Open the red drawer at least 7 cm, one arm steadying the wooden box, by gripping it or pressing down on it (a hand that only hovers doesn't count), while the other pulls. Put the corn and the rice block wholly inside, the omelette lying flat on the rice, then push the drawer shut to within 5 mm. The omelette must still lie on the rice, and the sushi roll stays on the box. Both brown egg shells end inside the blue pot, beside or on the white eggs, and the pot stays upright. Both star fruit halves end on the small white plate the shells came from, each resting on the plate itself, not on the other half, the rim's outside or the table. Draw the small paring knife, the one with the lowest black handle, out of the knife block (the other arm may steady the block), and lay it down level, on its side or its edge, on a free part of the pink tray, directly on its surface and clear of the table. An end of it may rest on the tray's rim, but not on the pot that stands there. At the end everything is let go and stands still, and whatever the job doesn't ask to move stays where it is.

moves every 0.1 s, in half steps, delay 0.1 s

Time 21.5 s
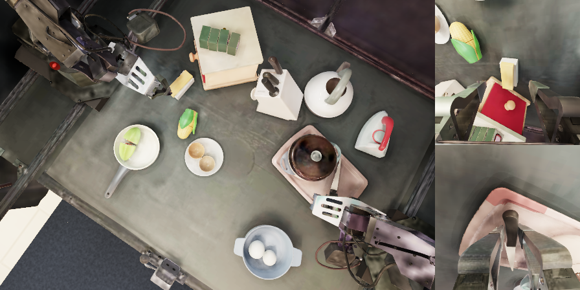C580 R570680248505598520404499526016 L463663316546588514429527565062

R507504496
hold
hold
R500502500499500498514
R500502500499500498513
R500500500500500500510
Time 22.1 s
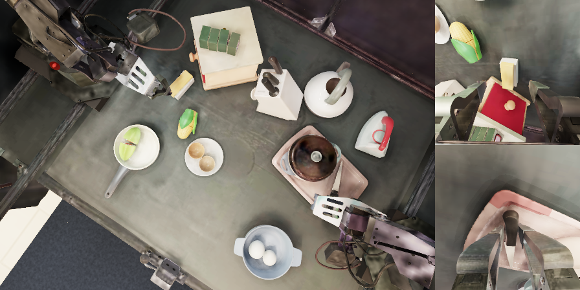C580 R571681247506598520404501527022 L463663316546588514429527565062

hold
hold
hold
R490476503503498505500
R481456504506498510500
R481444499505498509508
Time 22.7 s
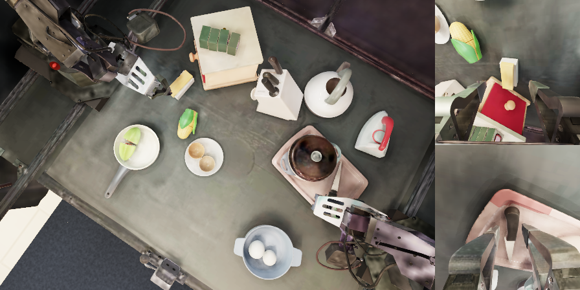C580 R571679247505598520404500527027 L463663316546588514429527565062

R483442491501496506508
R483442487499496503515
R485444486501498502511
R484444484501498502516
R482444485500498504511
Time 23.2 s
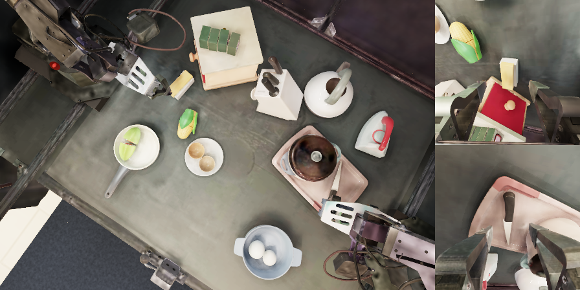C580 R570669245504598521404498527047 L463663316546588514429527565062

R488460488498500501506
R498478492499500498500
R497490495499500498500
R495492499
R491492501
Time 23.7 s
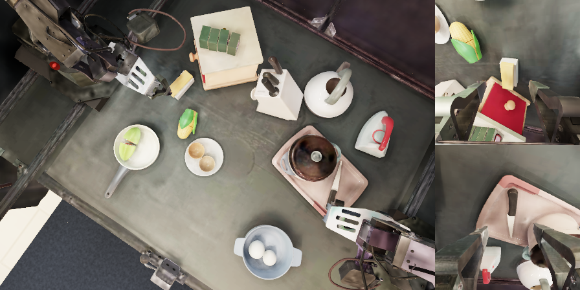C580 R571664242506598519404501527055 L463663316546588514429527565062

R489492502
R489492502
R489492502
R491494501
R493496500
R496498500
